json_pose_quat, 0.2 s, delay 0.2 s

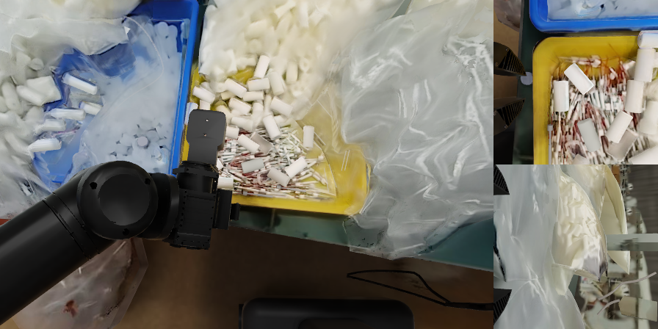R 364 -437 246, 89 37 -27, 38 -92 -1, 94. L 262 297 52, 8 -2 -100, -10 -99 1, 25. Camera 175 241 780, 22 0 -97, 2 -100 1
{"right": {"position": [0.364, -0.437, 0.246], "rotation": [0.120, -0.783, -0.152, -0.591], "gripper": 0.094}, "left": {"position": [0.262, 0.297, 0.052], "rotation": [0.009, 0.998, -0.050, 0.043], "gripper": 0.025}}

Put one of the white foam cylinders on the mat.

{"left": {"position": [0.293, 0.245, 0.064], "rotation": [-0.002, 0.979, -0.201, 0.024], "gripper": 0.027}}
